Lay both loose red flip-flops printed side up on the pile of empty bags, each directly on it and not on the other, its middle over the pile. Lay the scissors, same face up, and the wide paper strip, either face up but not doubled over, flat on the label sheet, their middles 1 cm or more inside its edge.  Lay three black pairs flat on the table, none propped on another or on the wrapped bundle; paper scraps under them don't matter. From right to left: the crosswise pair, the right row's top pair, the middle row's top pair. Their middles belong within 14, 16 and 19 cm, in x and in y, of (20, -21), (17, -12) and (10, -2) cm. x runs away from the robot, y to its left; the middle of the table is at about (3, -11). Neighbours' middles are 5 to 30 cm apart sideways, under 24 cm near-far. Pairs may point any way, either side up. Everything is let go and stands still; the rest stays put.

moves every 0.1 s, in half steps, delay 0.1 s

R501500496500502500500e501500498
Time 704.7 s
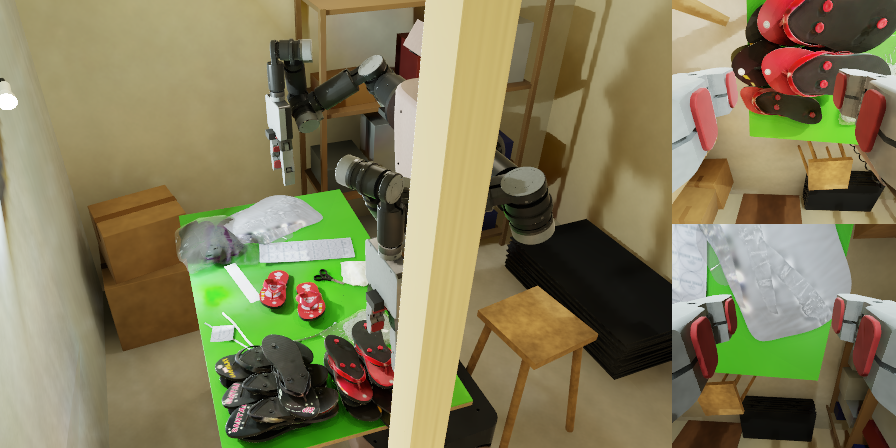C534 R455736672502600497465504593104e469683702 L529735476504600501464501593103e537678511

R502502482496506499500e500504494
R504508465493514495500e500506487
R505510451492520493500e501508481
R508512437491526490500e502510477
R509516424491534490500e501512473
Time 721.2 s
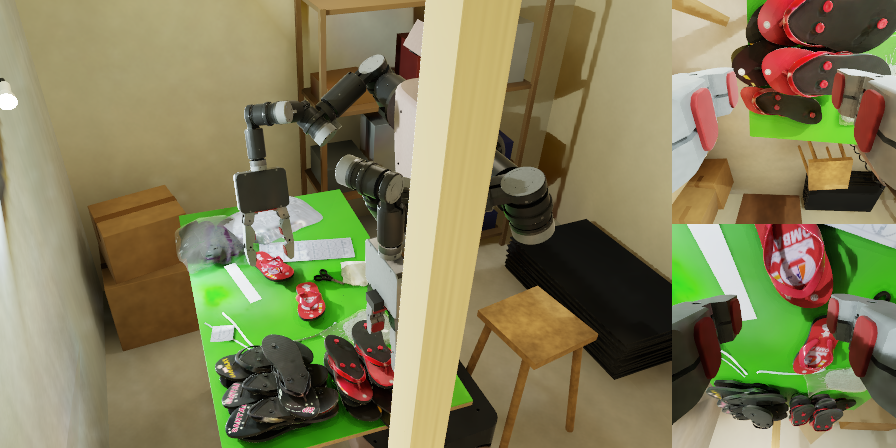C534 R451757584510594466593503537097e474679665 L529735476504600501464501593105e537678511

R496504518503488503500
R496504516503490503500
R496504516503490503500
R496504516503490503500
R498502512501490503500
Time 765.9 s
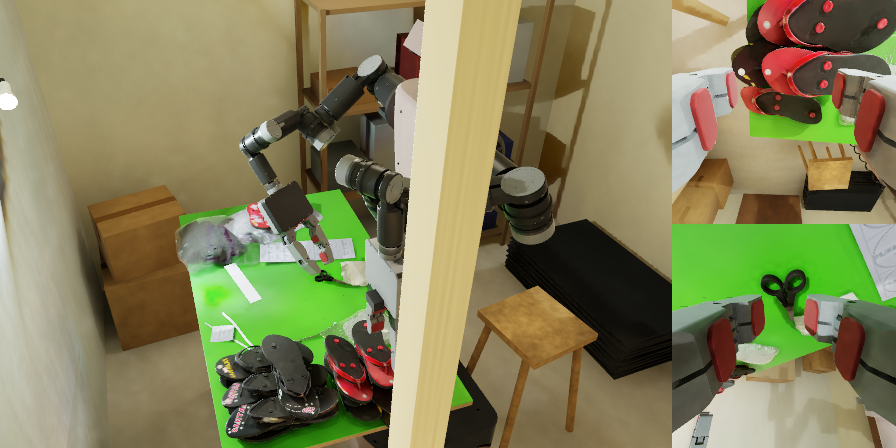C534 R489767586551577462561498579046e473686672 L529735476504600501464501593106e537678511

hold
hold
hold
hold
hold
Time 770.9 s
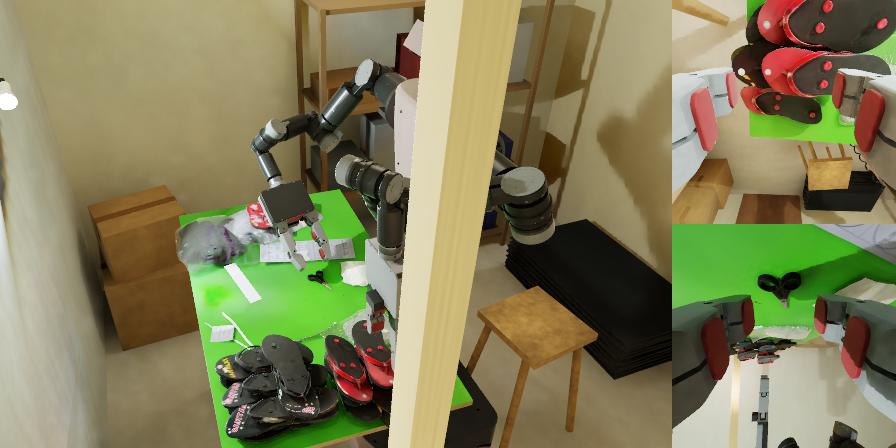C534 R484765589544558431586497552068e478705705 L529735476504600501464501593106e537678511

hold
hold
hold
hold
hold
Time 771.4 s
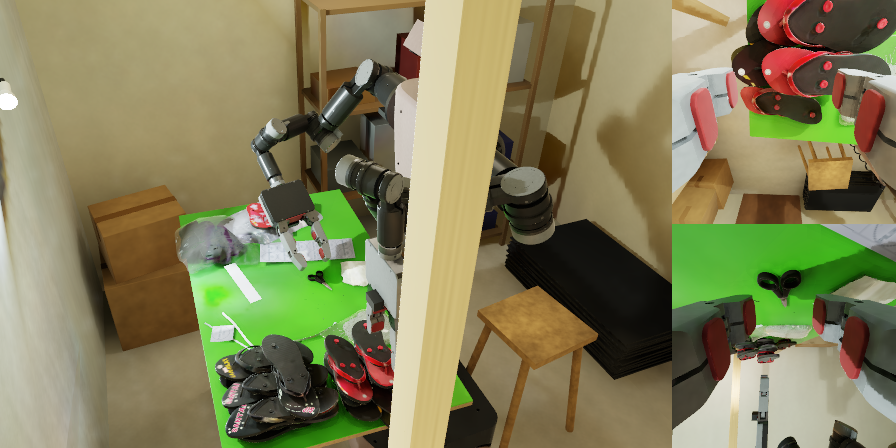C534 R484765589544558431586497552070e478705705 L529735476504600501464501593106e537678511

hold
hold
hold
hold
hold
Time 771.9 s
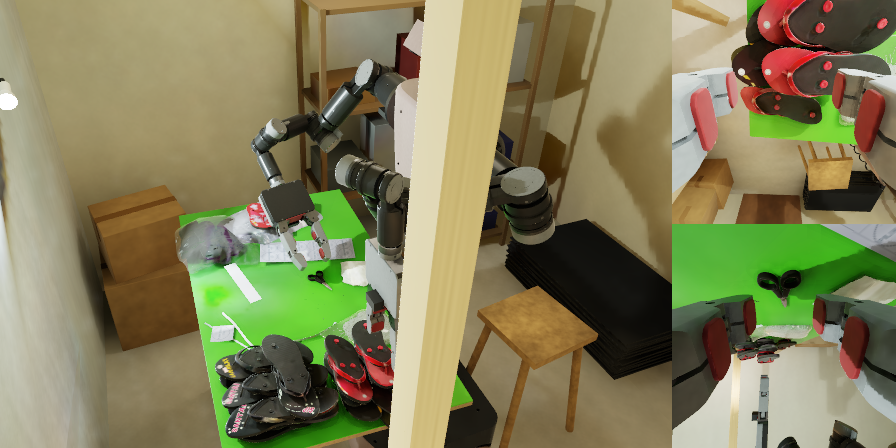C534 R484765590544558431586497552068e478705705 L529735476504600501464501593106e537678511

hold
hold
hold
hold
hold
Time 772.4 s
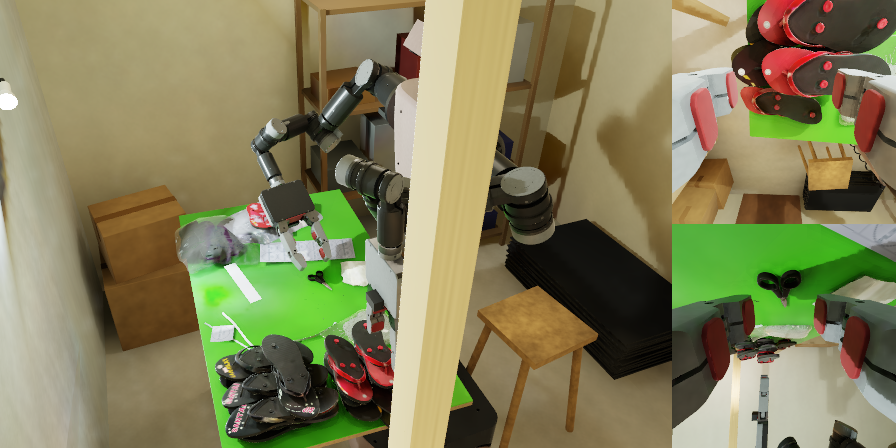C534 R484765590544558431586497552068e478705705 L529735476504600501464501593106e537678511

hold
hold
hold
hold
hold
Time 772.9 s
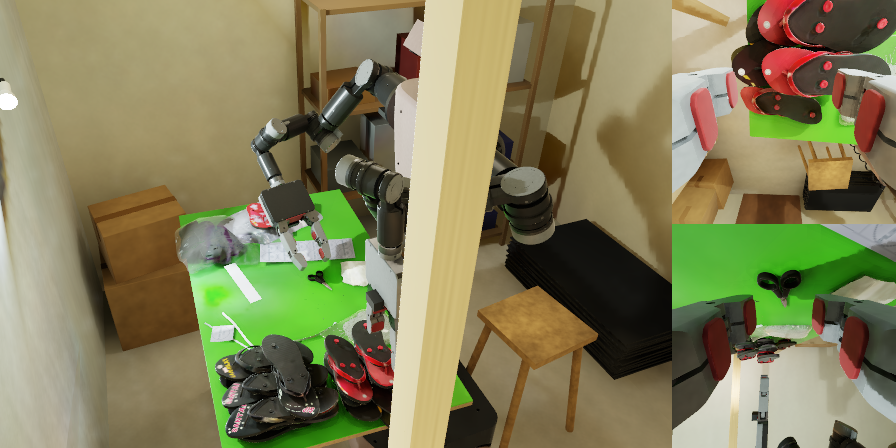C534 R484765590544558431586497552070e478705705 L529735476504600501464501593106e537678511

hold
hold
hold
hold
hold
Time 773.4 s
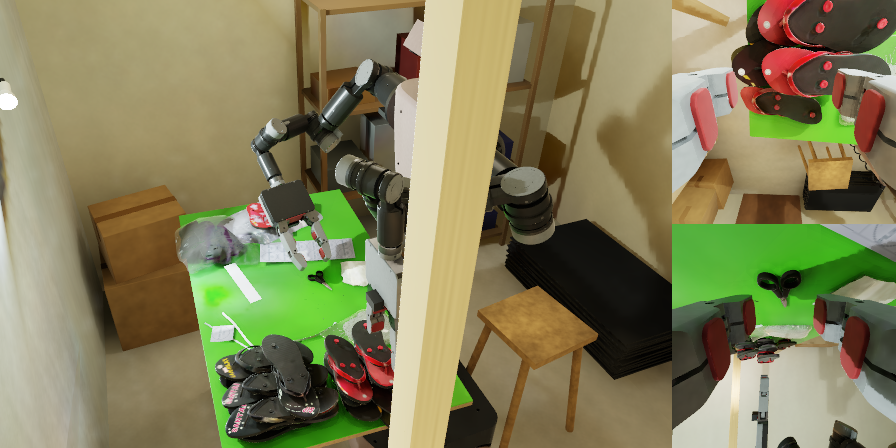C534 R484765590544558431586497552066e478705705 L529735476504600501464501593106e537678511

hold
hold
hold
hold
hold
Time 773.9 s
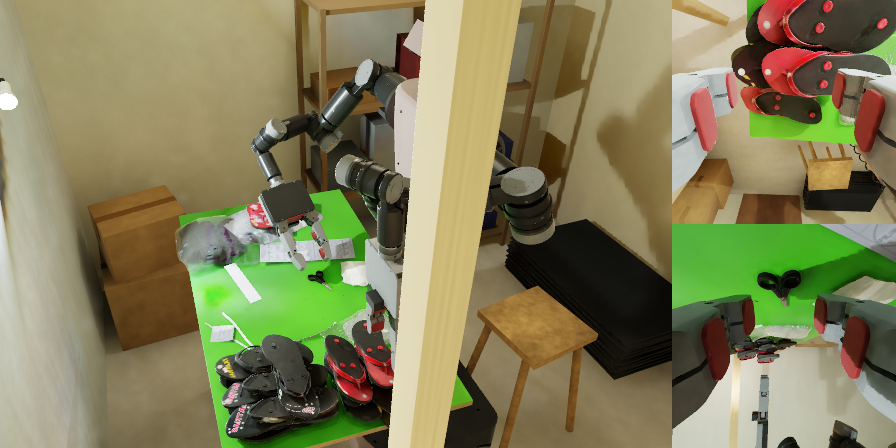C534 R484765590544558431586497552069e478705705 L529735476504600501464501593106e537678511

hold
hold
hold
hold
hold
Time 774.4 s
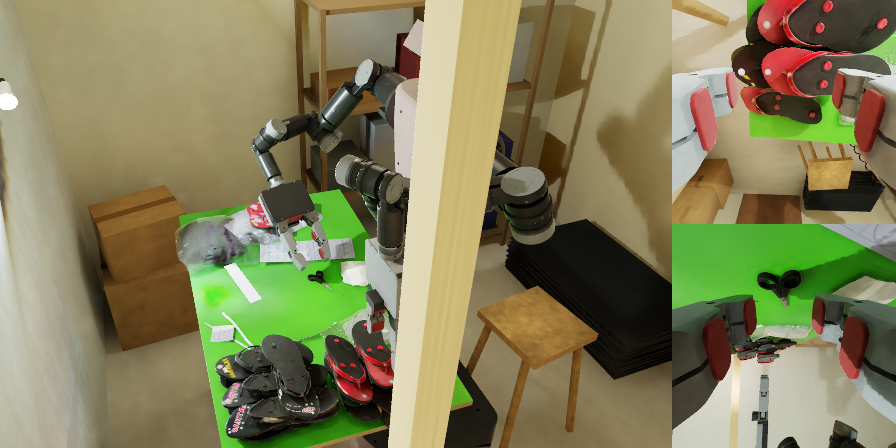C534 R484765590544558431586497552070e478705705 L529735476504600501464501593106e537678511

hold
hold
hold
hold
hold
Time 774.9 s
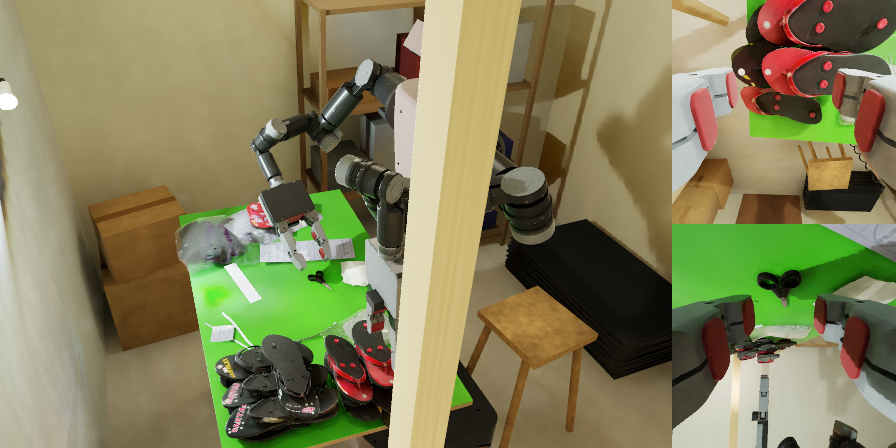C534 R484765590544558431586497552067e478705705 L529735476504600501464501593106e537678511

hold
hold
hold
hold
hold
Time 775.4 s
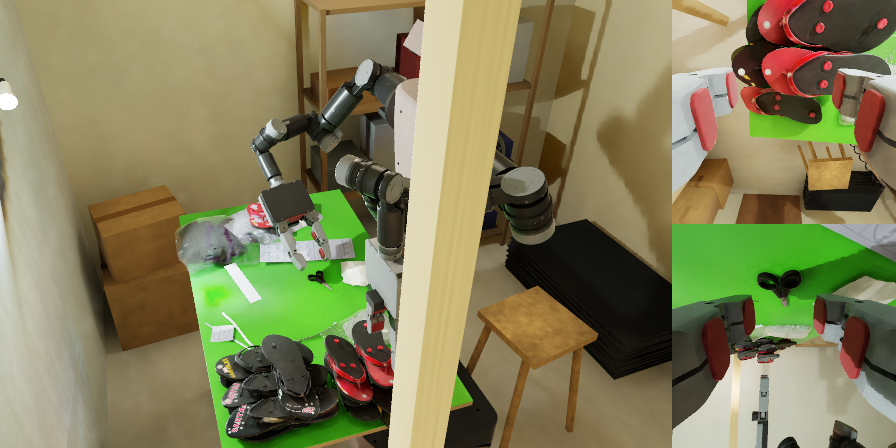C534 R484765590544558431586497552070e478705705 L529735476504600501464501593106e537678511

hold
hold
hold
hold
hold
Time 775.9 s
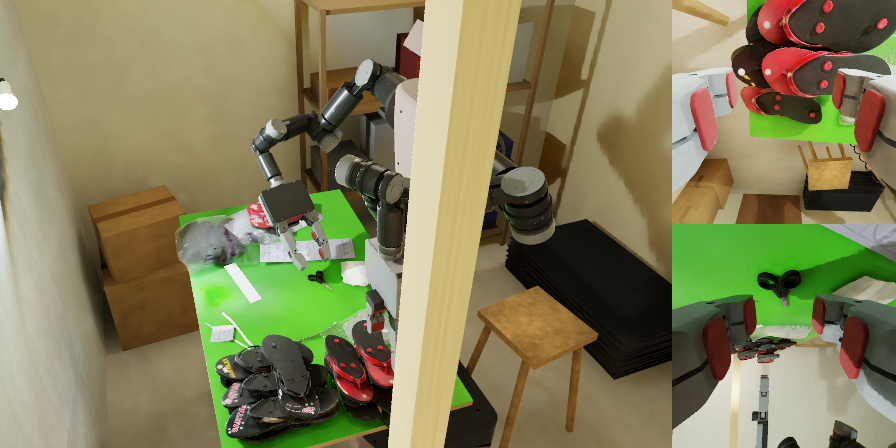C534 R484765590544558431586497552069e478705705 L529735476504600501464501593106e537678511

hold
hold
hold
hold
hold
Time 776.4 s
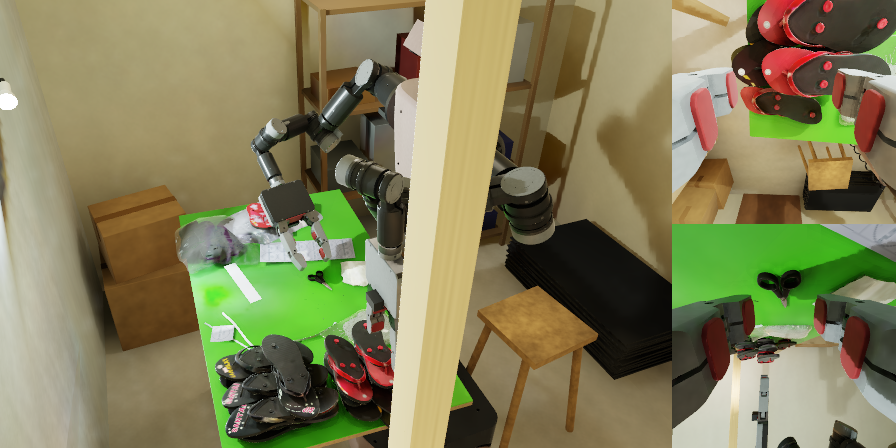C534 R484765590544558431586497552067e478705705 L529735476504600501464501593106e537678511

hold
hold
hold
hold
hold
